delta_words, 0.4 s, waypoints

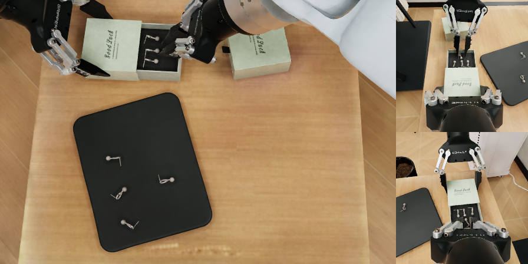R -70 657 314, -56 82 11, 18 0 98, 14. L -152 669 320, 57 82 -4, -7 0 -100, 78. Camera 1160, -4 96 28, 100 4 0

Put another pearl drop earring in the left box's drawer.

R left 6 up 27 near 14 tipaway 0 open 5 L near 1 tipaway 0 close 8
